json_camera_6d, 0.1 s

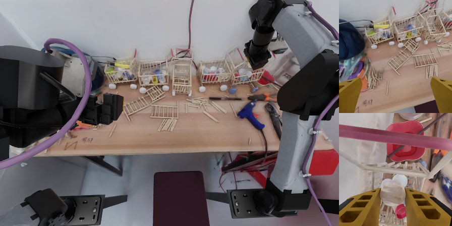R 354 -211 603, 32 28 90, 22 91 -36, 28. L -180 -42 361, 14 -34 93, 98 19 -7, 93. Camera 540, 3 -47 -88
{"right": {"position": [0.354, -0.211, 0.603], "rotation": [0.920, -0.316, -0.233, 0.220, 0.907, -0.359], "gripper": 0.028}, "left": {"position": [-0.180, -0.042, 0.361], "rotation": [0.154, -0.921, -0.358, 0.979, 0.192, -0.072], "gripper": 0.093}}

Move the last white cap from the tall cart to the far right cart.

{"right": {"position": [0.356, -0.209, 0.611], "rotation": [0.922, -0.306, -0.238, 0.211, 0.912, -0.353], "gripper": 0.024}, "left": {"position": [-0.179, -0.039, 0.365], "rotation": [0.177, -0.927, -0.331, 0.975, 0.212, -0.071], "gripper": 0.093}}
